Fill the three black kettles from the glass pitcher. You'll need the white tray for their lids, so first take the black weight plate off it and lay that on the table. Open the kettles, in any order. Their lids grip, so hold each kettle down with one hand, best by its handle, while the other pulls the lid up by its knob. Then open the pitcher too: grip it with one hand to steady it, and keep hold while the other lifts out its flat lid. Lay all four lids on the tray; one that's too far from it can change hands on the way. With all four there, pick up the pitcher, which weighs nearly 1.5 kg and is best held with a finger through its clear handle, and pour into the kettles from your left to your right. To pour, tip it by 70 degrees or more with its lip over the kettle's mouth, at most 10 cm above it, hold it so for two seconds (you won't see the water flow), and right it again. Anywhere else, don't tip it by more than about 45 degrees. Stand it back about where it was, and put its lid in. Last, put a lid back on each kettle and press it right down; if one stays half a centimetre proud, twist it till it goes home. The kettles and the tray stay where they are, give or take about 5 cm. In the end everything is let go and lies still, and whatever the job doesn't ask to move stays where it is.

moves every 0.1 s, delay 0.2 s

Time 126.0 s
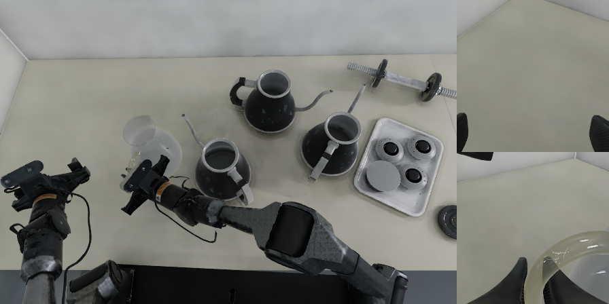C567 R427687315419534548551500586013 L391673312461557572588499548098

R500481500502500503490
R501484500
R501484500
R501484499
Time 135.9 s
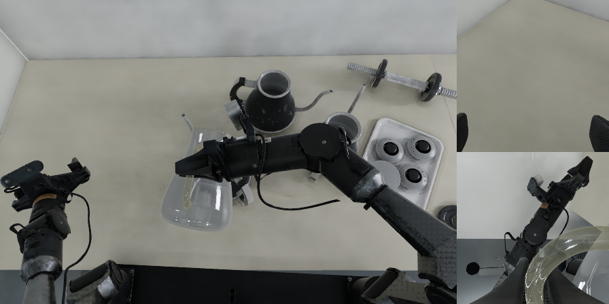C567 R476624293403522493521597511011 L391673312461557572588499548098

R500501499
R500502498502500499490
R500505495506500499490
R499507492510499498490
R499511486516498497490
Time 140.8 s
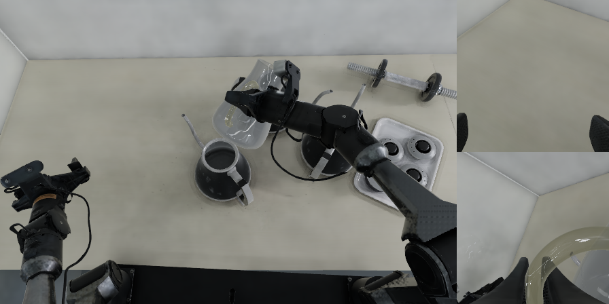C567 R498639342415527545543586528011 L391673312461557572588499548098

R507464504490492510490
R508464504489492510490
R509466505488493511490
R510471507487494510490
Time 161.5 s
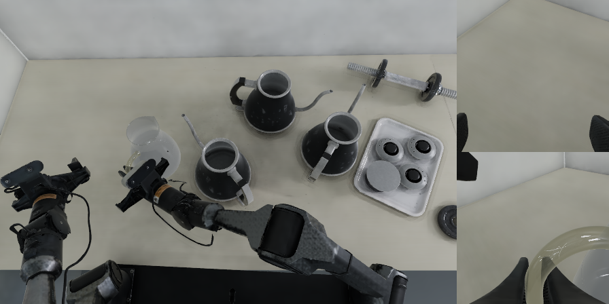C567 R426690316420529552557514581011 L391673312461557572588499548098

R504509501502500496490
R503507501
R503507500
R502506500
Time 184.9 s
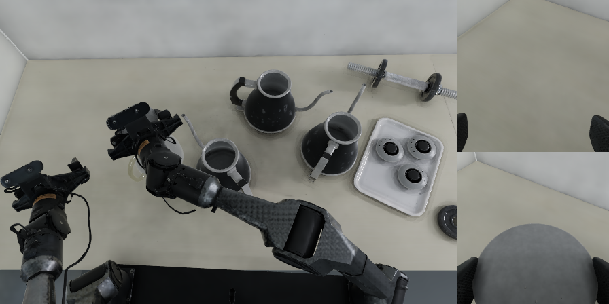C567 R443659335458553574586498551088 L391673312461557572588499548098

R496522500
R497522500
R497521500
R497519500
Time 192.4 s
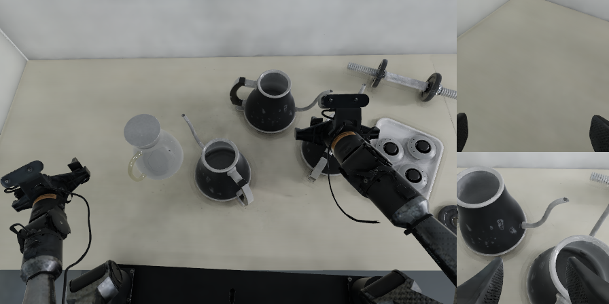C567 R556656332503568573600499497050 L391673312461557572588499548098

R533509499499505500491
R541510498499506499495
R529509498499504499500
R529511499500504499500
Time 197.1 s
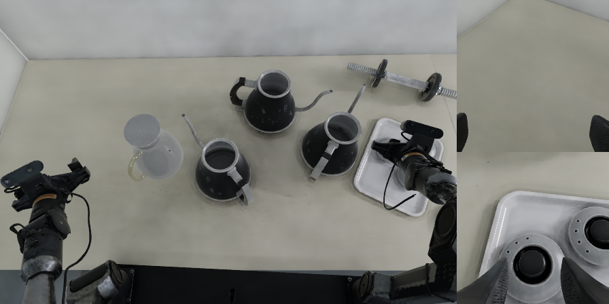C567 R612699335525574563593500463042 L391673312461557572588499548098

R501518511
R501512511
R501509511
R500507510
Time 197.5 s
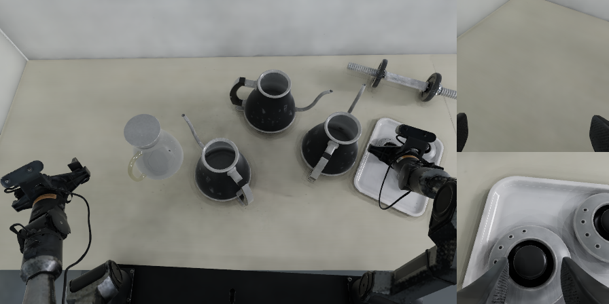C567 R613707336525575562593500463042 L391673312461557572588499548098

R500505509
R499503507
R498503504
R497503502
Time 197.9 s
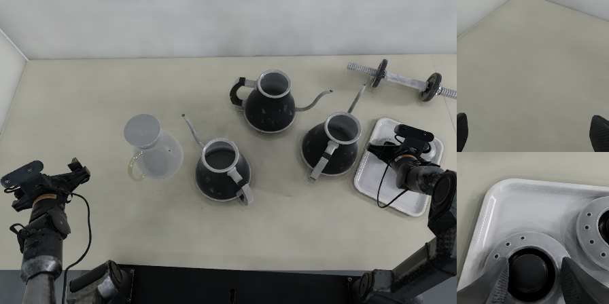C567 R614709339526573564593500463042 L391673312461557572588499548098

R497503501
R497503501
R497503500
R497503499
R498503499
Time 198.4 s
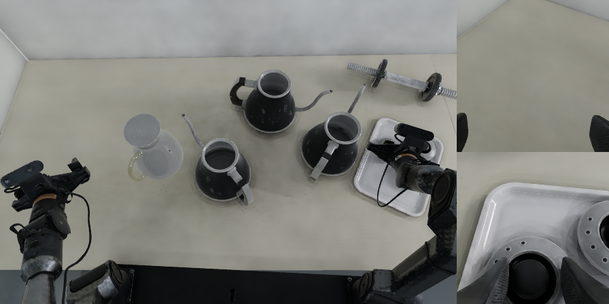C567 R614709340526572564593500463042 L391673312461557572588499548098

R498503498499499500472
R499503498499499500472
R500503497499500500485
R500503497499500500486
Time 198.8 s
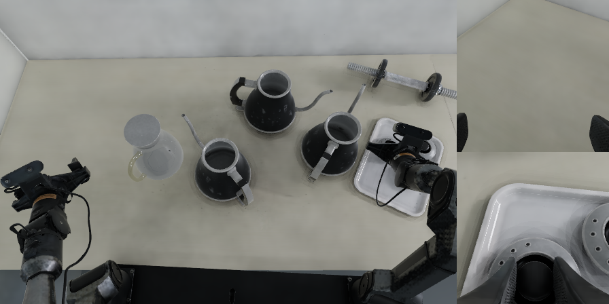C567 R613709340525572564593500463029 L391673312461557572588499548098

R500503497499500500486
R500502498
R500498498
R500493498
R501480497498500499490
R502468496497499498490
R504449494497496494490
R508433495498494490490
R502423494500490490490
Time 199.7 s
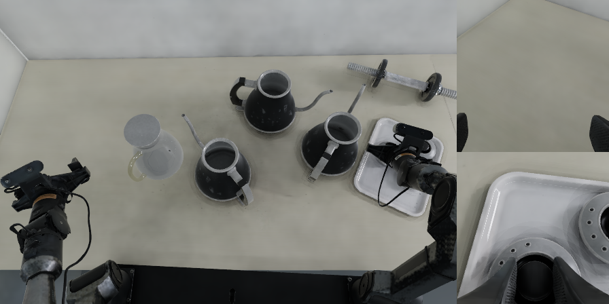C567 R612706336524578558594497465029 L391673312461557572588499548098

R495424491501488492490
R493443495503490497490
R485445495505487500490
R479440493505485501490
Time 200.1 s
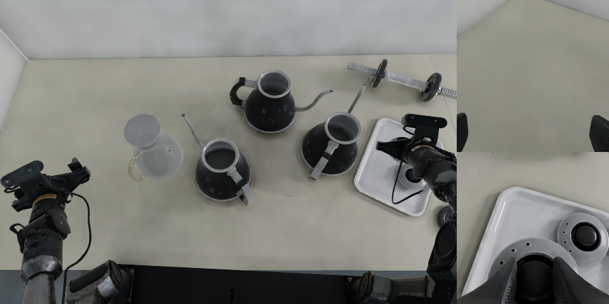C567 R611687332523579557597488478029 L391673312461557572588499548098

R471433491506481501490
R466433490507479502490
R462441490507478503490
R460447490507478504490
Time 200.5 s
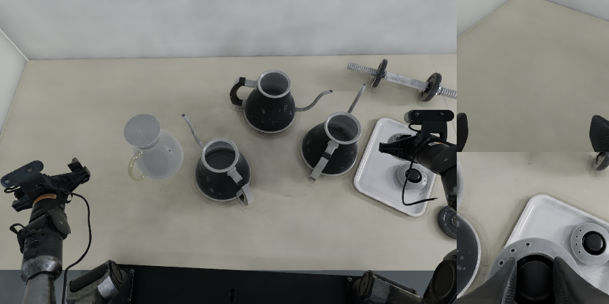C567 R602673328508579560600491498029 L391673312461557572588499548098

R458459493507479504490
R459468496507481504490
R468475499507486503490
R472481501506489502490
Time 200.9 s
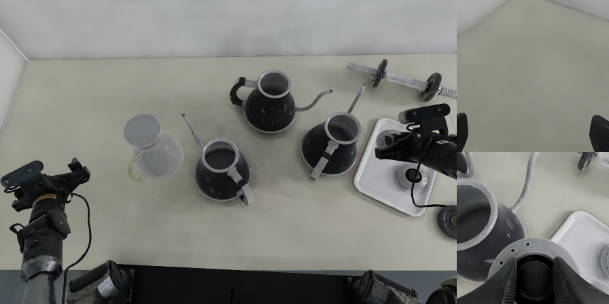C567 R589664325488578561597497522029 L391673312461557572588499548098

R476484503506491502490
R478486503506492502490
R481488503506494502490
R484490502505495501490
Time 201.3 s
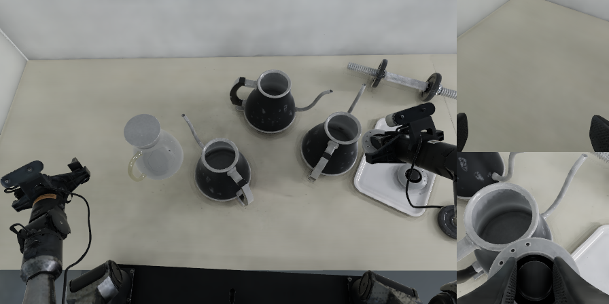C567 R580662325478576560594500535029 L391673312461557572588499548098

R487491502505496501490
R489491502504497501490
R490491503504498501490
R490492503504498501490
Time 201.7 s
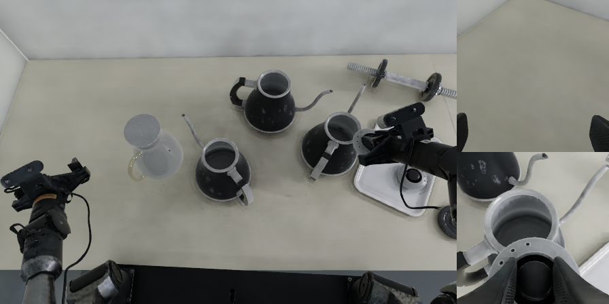C567 R576663325473576560591500540029 L391673312461557572588499548098

R490493503504498502490
R493492503504499501490
R497491503504500501490
R499491504504501500490
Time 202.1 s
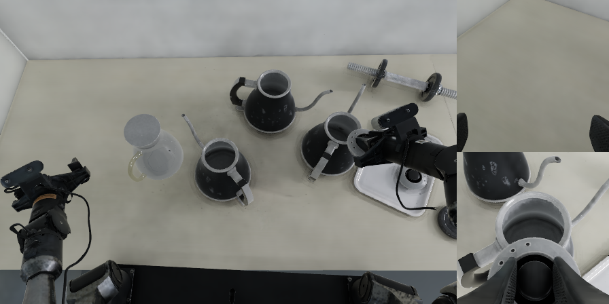C567 R573663325471575559590501543029 L391673312461557572588499548098

R500491504503501500490
R500491504503502501490
R500491504503502501490
R500491503503502500490
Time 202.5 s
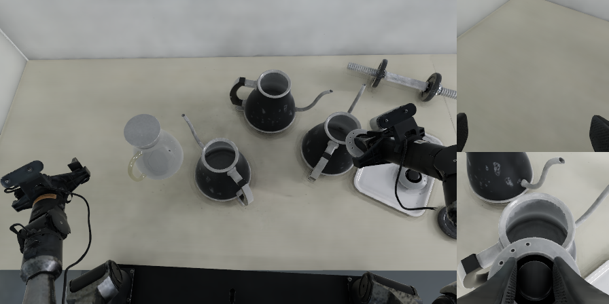C567 R573663325470575559590501544029 L391673312461557572588499548098

R501492503503501500490
R501492503503501500490
R501493502
R501495502
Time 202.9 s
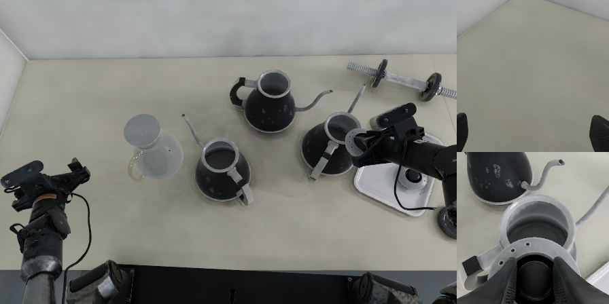C567 R573663325470574560590502543029 L391673312461557572588499548098

R501497501
hold
hold
hold
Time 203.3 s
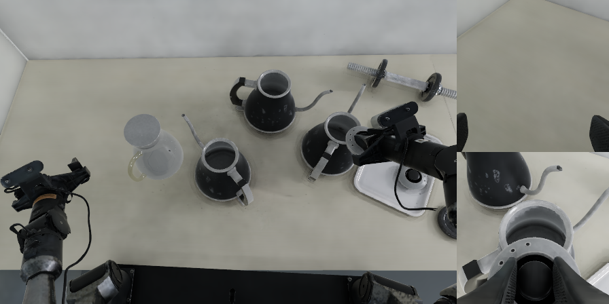C567 R573662326470573561590501543029 L391673312461557572588499548098

hold
R498499504
R497499508
R492499518
R488502525499500499490
R485509531
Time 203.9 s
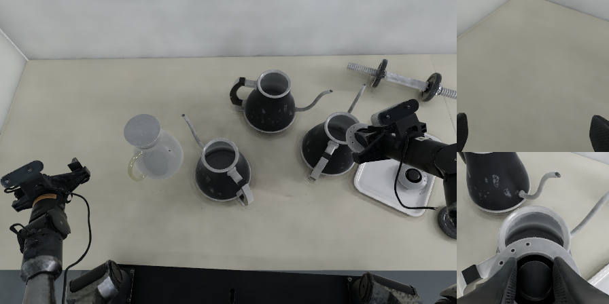C567 R572659328470572563590499543029 L391673312461557572588499548098

R485514533498501498490
R490520523497501498490
R496523513
R500523505
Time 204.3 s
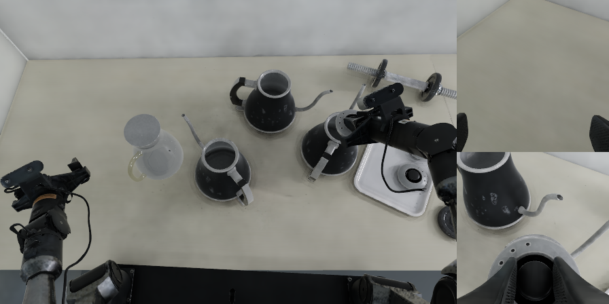C567 R567661338471572563590499543029 L391673312461557572588499548098

R501523501
R499525499
R499526498
R499524497
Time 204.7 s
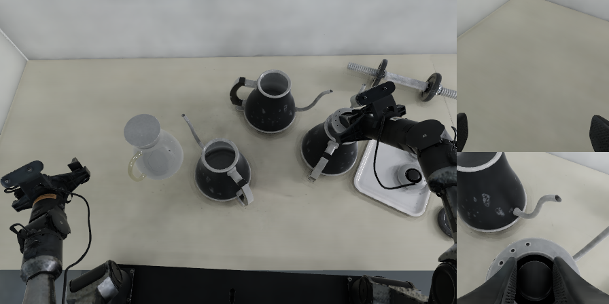C567 R567666340473572563591498542029 L391673312461557572588499548098

R499521497
R499517497
R499517496497499500490
R500517495496500500490
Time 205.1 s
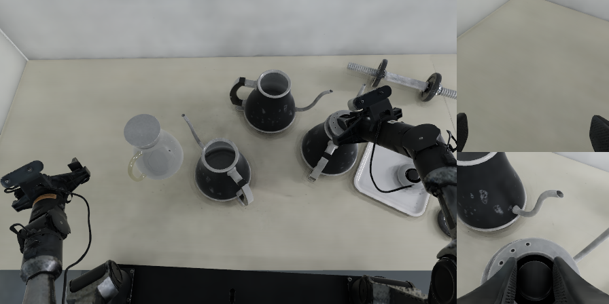C567 R567668340472571564591497542029 L391673312461557572588499548098

R500517495496500500490
R500517495495500500490
R500517495495500500490
R500516495495500500514
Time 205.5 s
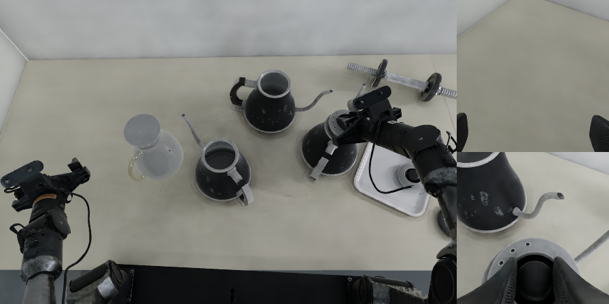C567 R567668341472571565591497542029 L391673312461557572588499548098

R500515495495499500506
R500514495496499500500
hold
R499501498
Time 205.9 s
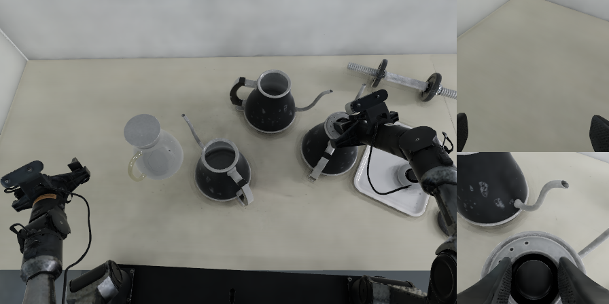C567 R567671340472573563591498542035 L391673312461557572588499548098

R499501498
R499501498
R500496498
R500490498
R502478495
R503465492
R503460492501500500507
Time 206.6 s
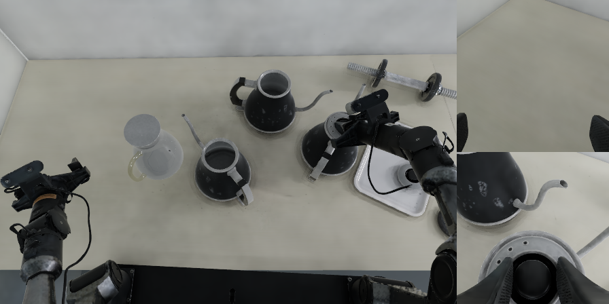C567 R567671338472575560590499543035 L391673312461557572588499548098

R504456496504501500507
R503463500505501500500
R502471503506501500500
R500477504506500500500
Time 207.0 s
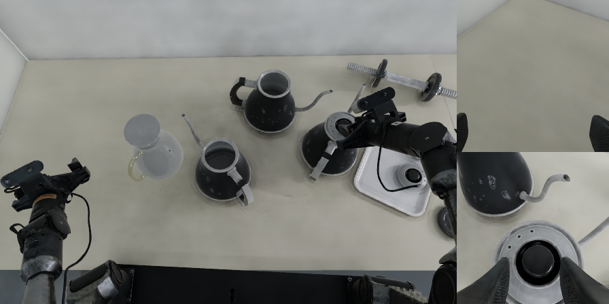C567 R568666335471577557590501543041 L391673312461557572588499548098

R500478505506500500500
R500478505506501500500
R500478505506501500500
R500481505505501500500
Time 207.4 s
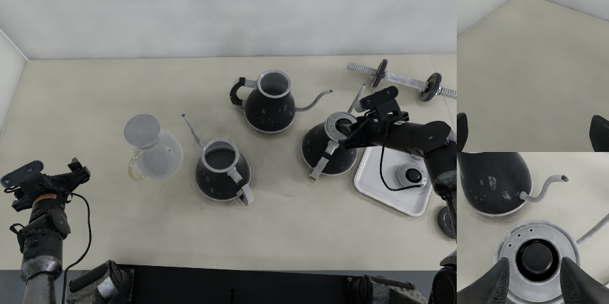C567 R568664335471576558590501543041 L391673312461557572588499548098

R500489503503500499500
R499495501
hold
hold
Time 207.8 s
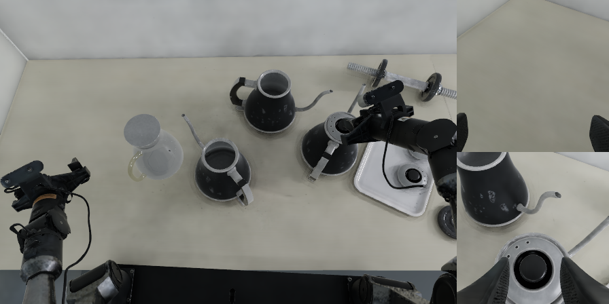C567 R569660336472574561591499543041 L391673312461557572588499548098

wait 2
R502501501500501500500
R506501501500503500500
R515504502500508500500
R524506503500511499500
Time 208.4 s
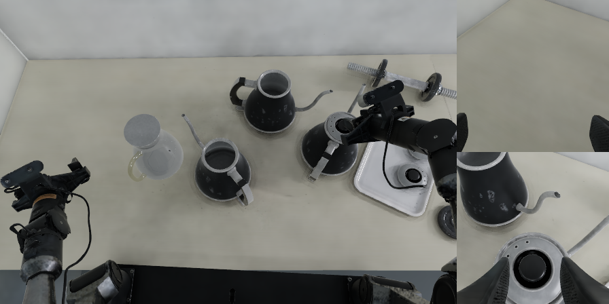C567 R569660336473574561591499542041 L391673312461557572588499548098

R536510505500517498500
R544514505500521498500
R534512503500517498500
R535515503500517498500
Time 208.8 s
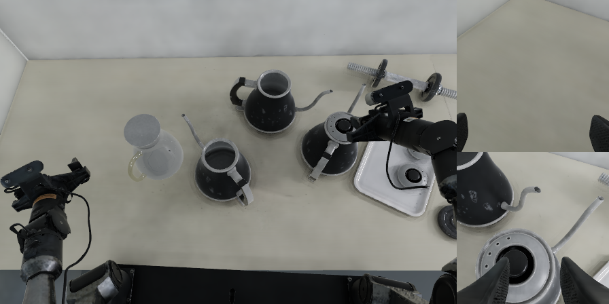C567 R577661337482575564596498529041 L391673312461557572588499548098

R538518503500518498500
R534517503500516498500
R536521503499517498500
R538526503499518498500
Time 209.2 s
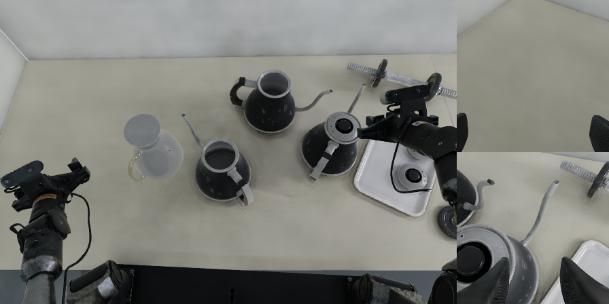C567 R587664338495574567599496512041 L391673312461557572588499548098

R534525502499516499500
R536527502499516499500
R538529502499517499500
R536528502500517499500
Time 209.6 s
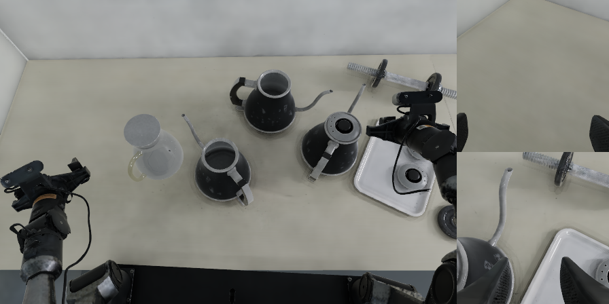C567 R596669338507574567600495496041 L391673312461557572588499548098

R537529500500517499500
R539530500500517499500
R539530499500516499500
R540531499501515500500
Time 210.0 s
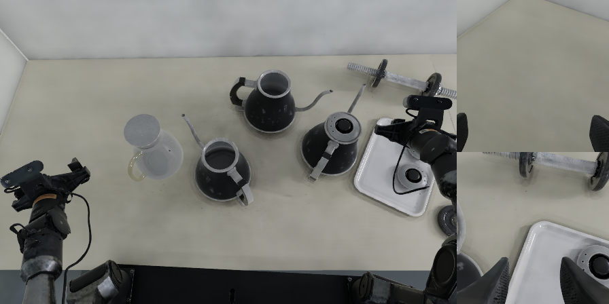C567 R609678339521574564597494475041 L391673312461557572588499548098

R540531498501515501500
R540531497502514501500
R528523497501510501500
R525521496501508501500
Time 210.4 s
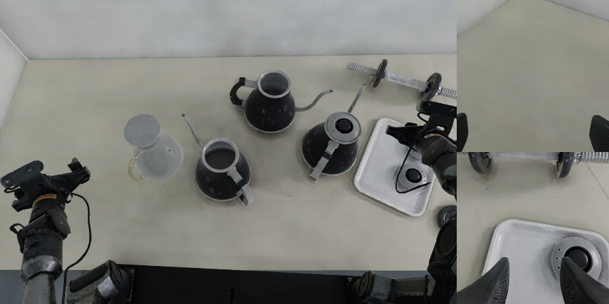C567 R619685339529574561592495462041 L391673312461557572588499548098

R523520496501507501500
R524519497502507501500
R522517497502506501500
R519514498502504501500
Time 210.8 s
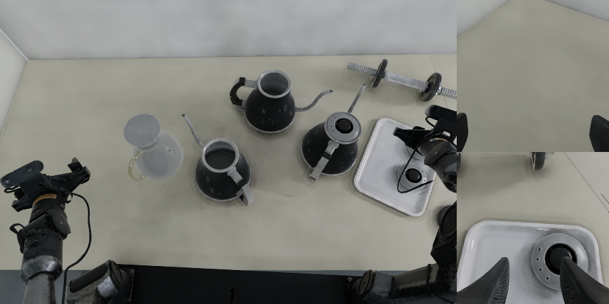C567 R626691338534574558588496454041 L391673312461557572588499548098

R515512498502503501500
R510508499
R508507500501501501500
R508508500501502501500
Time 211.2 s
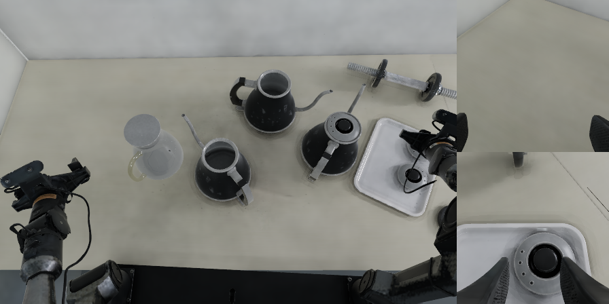C567 R630694337536574557586498450041 L391673312461557572588499548098

R510508500
R511508501502502500500
R509506501
R507505501
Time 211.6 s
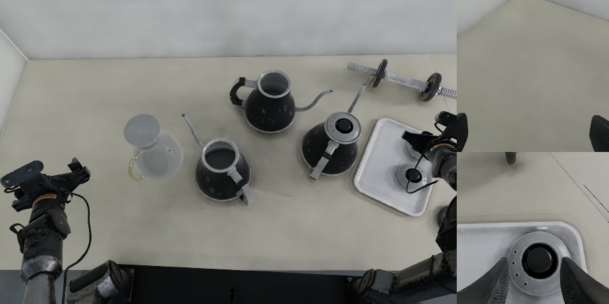C567 R632695336536574557585499448041 L391673312461557572588499548098

R504504501
R503503501
R503503501
R503503501
